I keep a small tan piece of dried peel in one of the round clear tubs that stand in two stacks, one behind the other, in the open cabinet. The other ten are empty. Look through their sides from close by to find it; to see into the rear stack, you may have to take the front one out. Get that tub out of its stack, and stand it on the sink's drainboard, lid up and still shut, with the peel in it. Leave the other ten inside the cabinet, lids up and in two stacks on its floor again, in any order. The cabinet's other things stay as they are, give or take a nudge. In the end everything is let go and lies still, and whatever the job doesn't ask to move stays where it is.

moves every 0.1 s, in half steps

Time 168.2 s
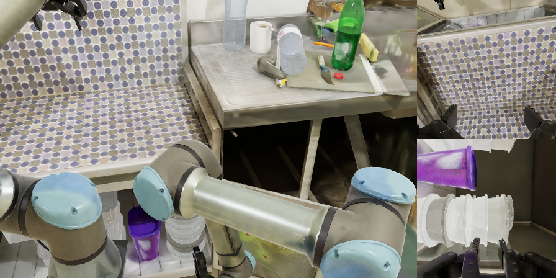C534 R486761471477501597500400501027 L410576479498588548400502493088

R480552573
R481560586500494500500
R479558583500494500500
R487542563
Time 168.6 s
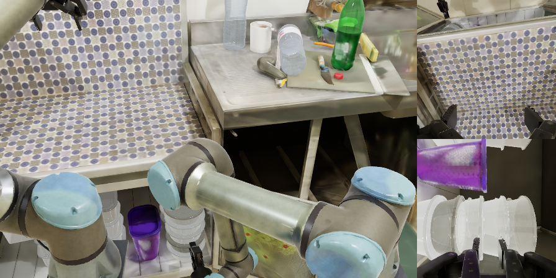C534 R482771485473501596500400501027 L410576479498588548400502493088

R489530543
R496512517
R498506508
hold
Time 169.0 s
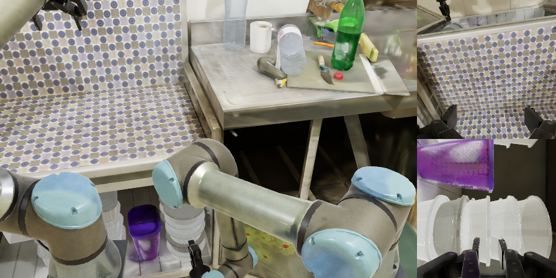C534 R481774489473501596500400501027 L410576479498588548400502493088

hold
R498500510
R496500517
R492498533
R488496540
R489496536
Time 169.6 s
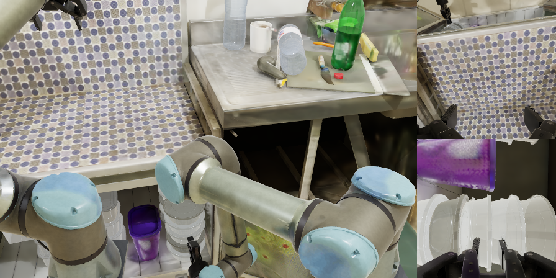C534 R480774493473501596499400501027 L410576479498588548400502493088

R492498525
R495498513
R496498507
R497496503
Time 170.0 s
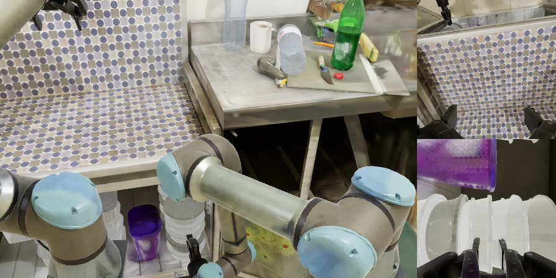C534 R480774496473501596499400501027 L410576479498588548400502493088

R497496503
R497496503
hold
hold
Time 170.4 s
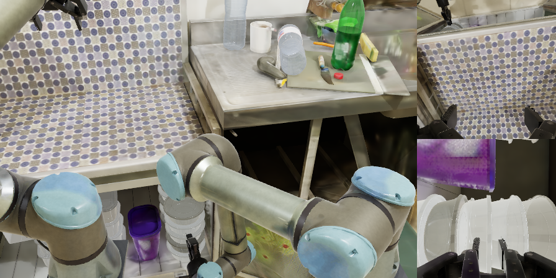C534 R479774497473501596500400501027 L410576479498588548400502493088

R500500500500498500473
R500500500500498500473
R502498500500500500474
R502500499498500500488
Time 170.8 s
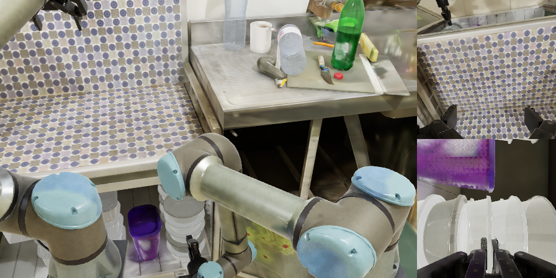C534 R479773497473501596500400501008 L410576479498588548400502493088

R500500498498500500492
R498500500500500500492
R500492500500500500492
R500486500
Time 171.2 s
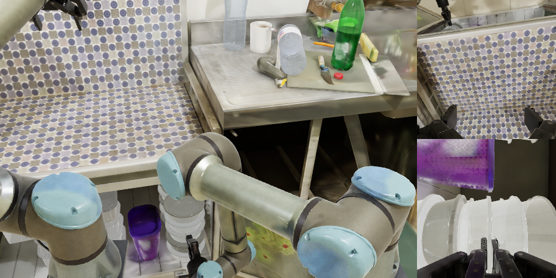C534 R479773497473501596499400501008 L410576479498588548400502493088

R500482498
R500480502
R500486500
R500492502
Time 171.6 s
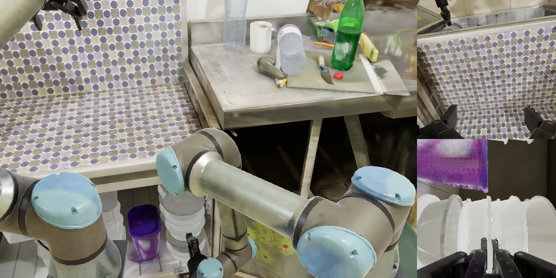C534 R479770496472502596499400501008 L410576479498588548400502493088

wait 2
R500498492
R502496482
R505494456500496500492
R505492437500492500492
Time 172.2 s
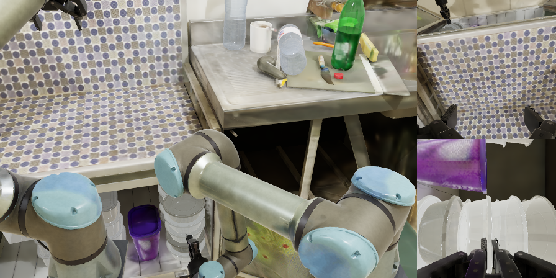C534 R480769492471501596499400501008 L410576479498588548400502493088

R508488407500486500492
R513486388500484500492
R519478365500480500492
R521472355500478500492
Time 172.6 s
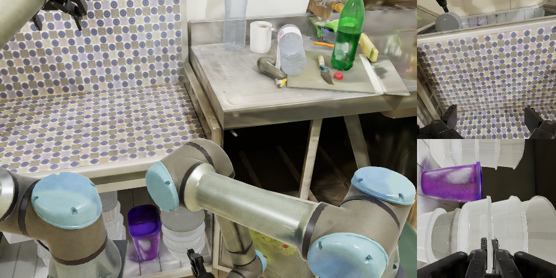C534 R482765471461501592500400501008 L410576479498588548400502493088

R522444361500478500492
R520420375500478500492
R511382414500482500492
R504362443500484500492
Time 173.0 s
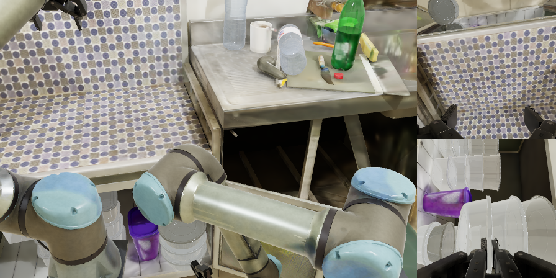C534 R485749450449501586500400501008 L410576479498588548400502493088

R495346478500490500492
R494344492500490500492
R493342502
R495344503
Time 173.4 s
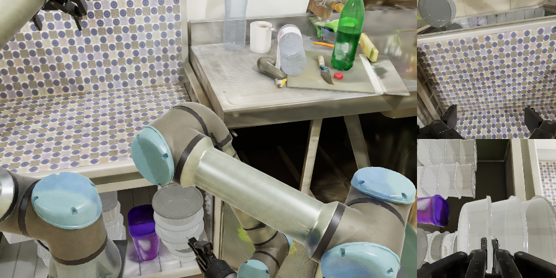C534 R484720449445501583499400501008 L410576479498588548400502493088

R494344501
R496344499500502500492
R497344495500506500492
R497344495500510500492
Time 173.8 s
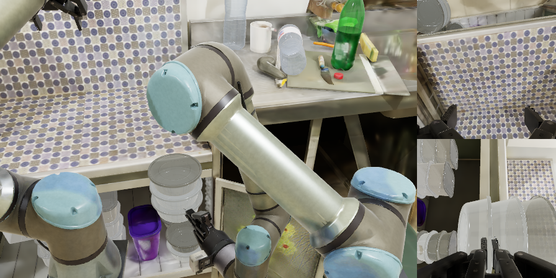C534 R484695449446501584499400501008 L410576479498588548400502493088

R498342493500512500492
R499342494500514500492
R494348515500516500492
R488358538500518502492
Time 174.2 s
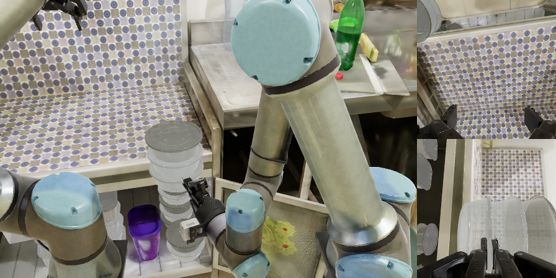C534 R483663449455501589499400501008 L410576479498588548400502493088

R478404589500520502492
R472450623500520502492
R468498647500518500492
R469514643500516500492
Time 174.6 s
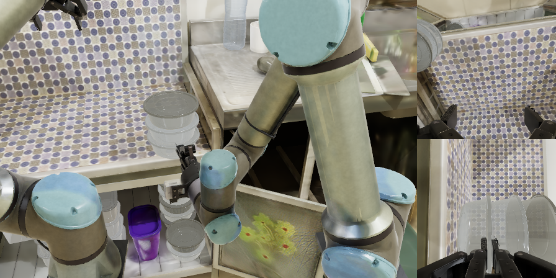C534 R477654471466501594500400501008 L410576479498588548400502493088

R473524627500514498492
R476522614499512498492
R481524586498510500492
R485528568500508500492
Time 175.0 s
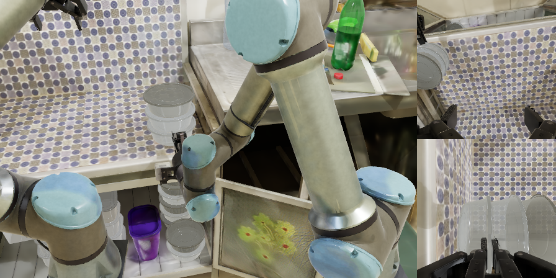C534 R473658491473501596500400501008 L410576479498588548400502493088

R493534535
R498534516
R500530500
R500524500
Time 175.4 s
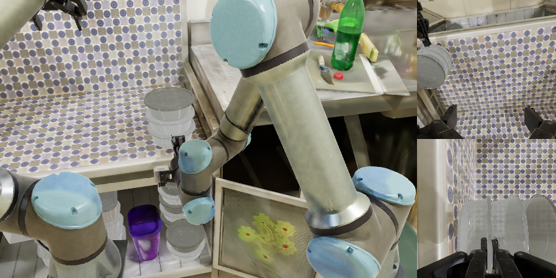C534 R472663494475501597500400501008 L410576479498588548400502493088

R500514500
R500506500
hold
hold
hold
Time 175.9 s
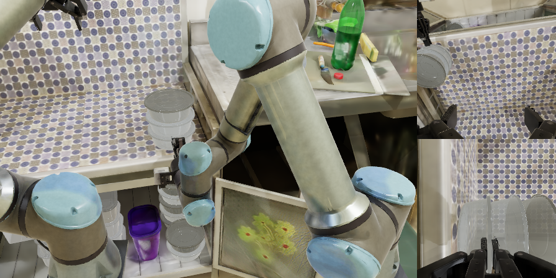C534 R472665494475501597500400501008 L410576479498588548400502493088

R500502500498500500519
R500502500498500500519
R500500500500500500519
R500500500500500500510
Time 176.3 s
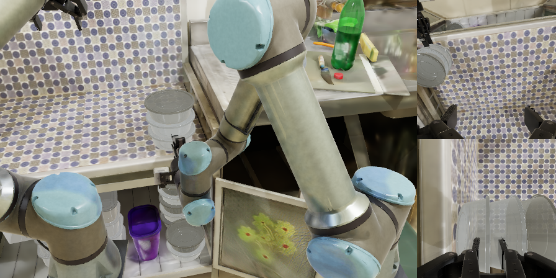C534 R472665494475501597500400501027 L410576479498588548400502493088

R503500486
R509502473
R522506444504496491500
R536514422507492479500
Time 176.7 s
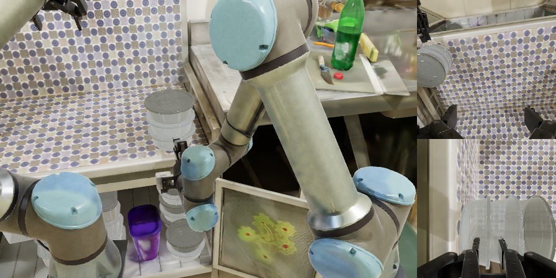C534 R475666488473501596496400500027 L410576479498588548400502493088

R539550427518490445500
R531576450524492419500
R520602478531494400500
R513604491531496400500
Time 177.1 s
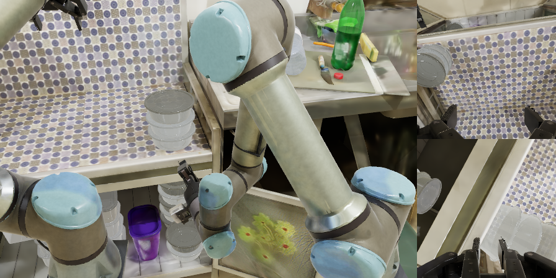C534 R480680479469501595449416484027 L410576479498588548400502493088

R509606498533498399500
R506604499533500399500
R506604499533502401500
R504604499533502401500
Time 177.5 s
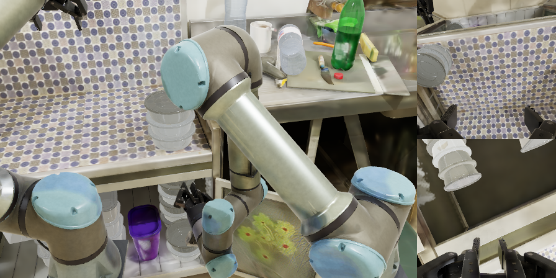C534 R481699479469500595410468471027 L410576479498588548400502493088

R502606499534504403500
R500606498535504401500
R500606500534506403500
R500604502533508401500
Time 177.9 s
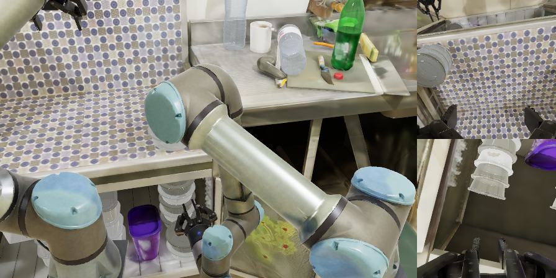C534 R481718479472498596409534474027 L410576479498588548400502493088

R497606503530510402500
R497606505528512402500
R494606509528514404500
R493604513528516404500
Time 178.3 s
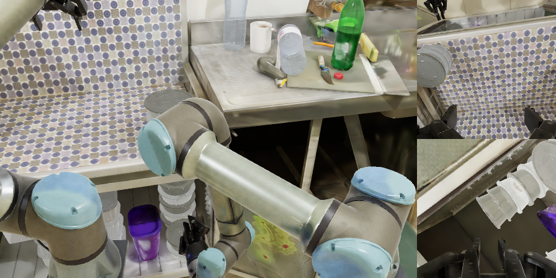C534 R481735480477496597441580489027 L410576479498588548400502493088

R484604531525520407500
R478602548522524411500
R463584584514528435500
R457566607509530457500
